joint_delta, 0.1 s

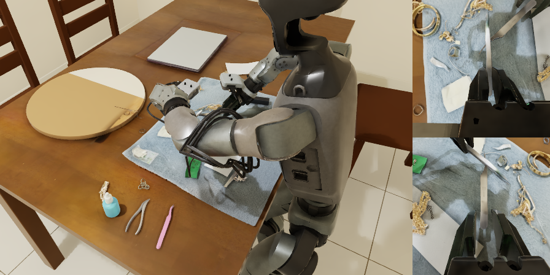R joints -16 -57 10 -34 51 56 9, 251 -141 45, 51 42 -75, 63 -77 0, 20. L joints -80 20 -58 35 -15 31 -64, 319 -48 47, -8 -56 -82, -99 11 2, 7. Camera -87 554 661, 37 -63 -68, -87 -50 0

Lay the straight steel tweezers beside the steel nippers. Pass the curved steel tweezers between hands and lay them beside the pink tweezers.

R489509517511489496498500 L498496501510499492494493
